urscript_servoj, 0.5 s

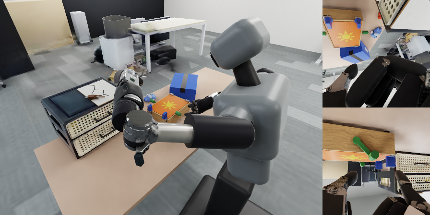R joints -32 -37 48 -136 115 -33 39, 272 -52 129, 84 22 -49, -25 97 0, 63, tips 22 1 163, 10 77 151, -2 34 79, -16 33 80, -26 24 71. L joints -99 71 -70 -90 64 31 2, 472 130 319, 35 -65 -67, 94 24 26, 64, tips -23 -1 164, -11 77 149, 2 34 81, 17 33 81, 27 23 72. Camera -56 613 679, 49 -64 -59, -80 -61 0
servoj([-0.5621, -0.6409, 0.8356, -2.3697, 2.0027, -0.5682, 0.6816]) # right
rq_move(100) # right
set_thumb([0.022, 0.001, 0.163]) # right
set_index([0.010, 0.077, 0.151]) # right
set_middle([-0.002, 0.034, 0.079]) # right
set_ring([-0.016, 0.033, 0.080]) # right
set_little([-0.026, 0.024, 0.071]) # right
servoj([-1.7276, 1.2419, -1.2274, -1.5647, 1.1232, 0.5430, 0.0388]) # left
rq_move(96) # left
set_thumb([-0.023, -0.001, 0.164]) # left
set_index([-0.011, 0.077, 0.149]) # left
set_middle([0.002, 0.034, 0.081]) # left
set_ring([0.017, 0.033, 0.081]) # left
set_little([0.027, 0.023, 0.072]) # left

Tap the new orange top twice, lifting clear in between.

halt
